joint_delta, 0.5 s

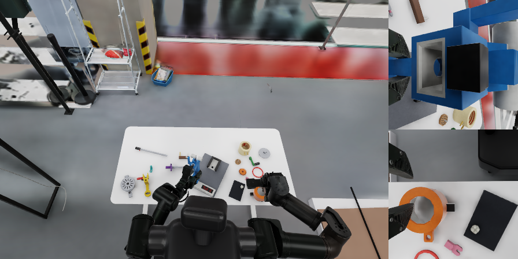R joints 9 -81 10 -135 22 47 81, 301 -395 122, -2 -12 -99, 100 1 -2, 42. L joints 2 12 -23 -129 21 60 11, 453 4 108, 73 -41 -55, -43 -90 10, 24. Camera -109 45 1399, 56 -1 -83, 2 -100 2

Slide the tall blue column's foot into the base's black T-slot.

R500500500500500500500499 L433472374597487427603476
